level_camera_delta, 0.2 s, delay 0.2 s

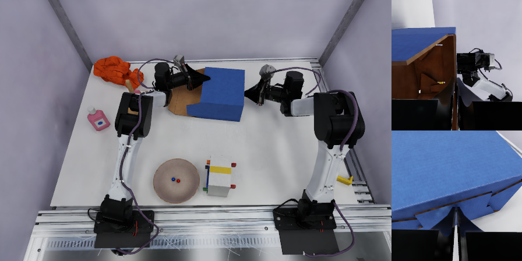R 191 771 627, -88 16 44, 45 -1 89, 0. L 31 737 684, 94 -2 35, -1 -100 -1, 3. Camera 855, -2 86 50, 100 2 0

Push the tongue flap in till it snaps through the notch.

R472500504499501500500 L517511490498505501497
